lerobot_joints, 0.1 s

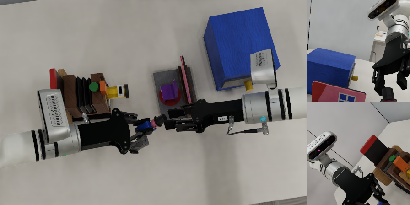R joints 23 101 -102 -56 -66 -75 124, 325 -41 179, 8 94 -33, 65 -30 -69, 37. L joints -38 -87 158 53 -1 56 -57, 321 20 160, 9 -94 -32, -97 -15 17, 16. Camera 168 24 921, 26 -4 -97, -14 -99 0
{"right_j1.pos": 23.1, "right_j2.pos": 101.1, "right_j3.pos": -101.9, "right_j4.pos": -56.1, "right_j5.pos": -65.9, "right_j6.pos": -75.0, "right_j7.pos": 124.3, "right_grip.pos": 62, "left_j1.pos": -38.1, "left_j2.pos": -87.4, "left_j3.pos": 158.3, "left_j4.pos": 52.6, "left_j5.pos": -0.6, "left_j6.pos": 56.5, "left_j7.pos": -56.8, "left_grip.pos": 27}

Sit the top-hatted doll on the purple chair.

{"right_j1.pos": 23.8, "right_j2.pos": 102.0, "right_j3.pos": -102.5, "right_j4.pos": -55.9, "right_j5.pos": -66.5, "right_j6.pos": -73.9, "right_j7.pos": 124.6, "right_grip.pos": 62, "left_j1.pos": -38.1, "left_j2.pos": -87.4, "left_j3.pos": 158.3, "left_j4.pos": 52.6, "left_j5.pos": -0.6, "left_j6.pos": 56.5, "left_j7.pos": -56.8, "left_grip.pos": 0}
